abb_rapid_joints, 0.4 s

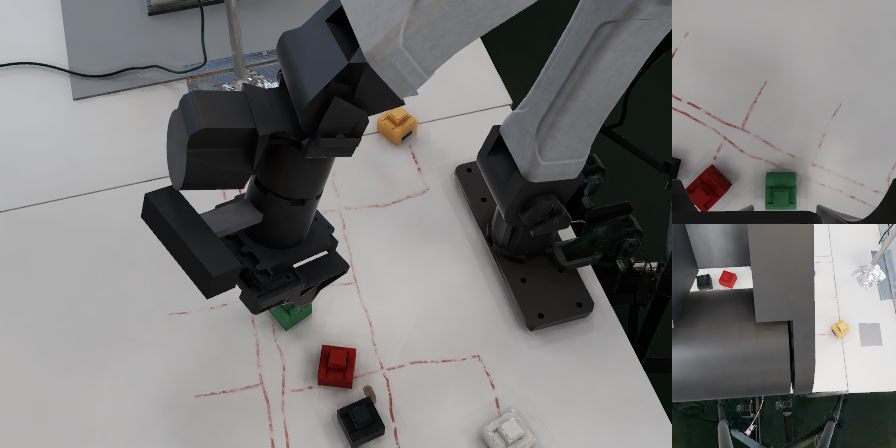R joints -1 77 46 -40 -7 -21, 241 3 56, 33 12 -94, 37 -93 1, 54. Camera 310 375 721, -16 -52 -84, -96 29 0
MoveAbsJ [-0.6,76.7,45.7,-39.8,-7.1,-21.1], vmax, fine, tool0;
g_MoveTo 54.1;

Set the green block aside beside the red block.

MoveAbsJ [0.6,82.2,41.6,-31.3,-6.9,-19.7], vmax, fine, tool0;
g_MoveTo 54.2;
